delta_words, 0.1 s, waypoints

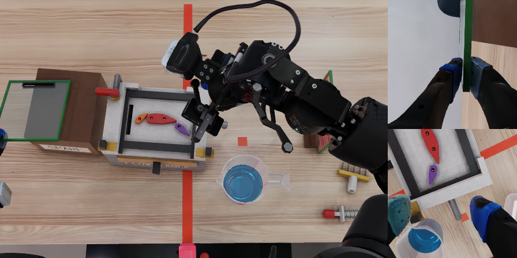R 6 671 255, -38 91 17, 45 2 90, 49. L -333 735 217, 51 27 82, 0 95 -31, 5. Camera 896, 0 96 29, 100 0 0

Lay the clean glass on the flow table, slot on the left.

R right 5 up 10 tipnear 2 cw 6 tipleft 7 close 6 L right 15 up 15 away 5 tipaway 1 cw 1 close 5
